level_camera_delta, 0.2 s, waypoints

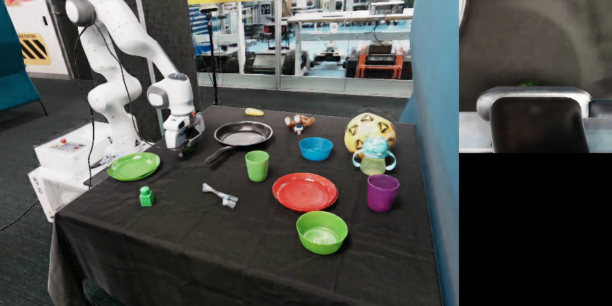R -199 528 1062, 0 100 0, -48 0 -88, 81. Camera 554, -4 47 88, 100 7 0

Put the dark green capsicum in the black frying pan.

R502500502501500500500
